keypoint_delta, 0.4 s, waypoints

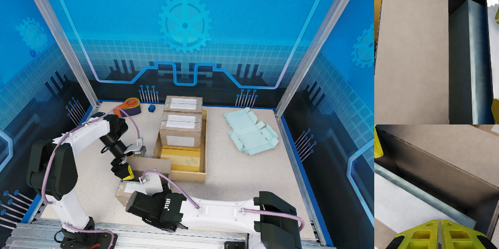R -117 674 252, -29 68 68, 91 -4 42, 2. L -211 689 341, 54 73 -42, -8 -46 -89, 92. Camera 818, 0 76 65, 100 0 0

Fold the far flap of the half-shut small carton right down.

R508516499504513486494513484 L497453476500526515504497536
